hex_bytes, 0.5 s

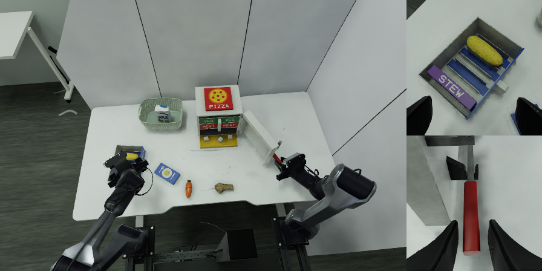R 322 973 399, -43 54 72, 86 1 50, 28. L -312 858 323, -36 79 49, 81 0 58, 78. Camera 1038, -2 88 48, 100 2 0

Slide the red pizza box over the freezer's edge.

916BFB6F25D96F5693C5B888A888214D9965CC24C0
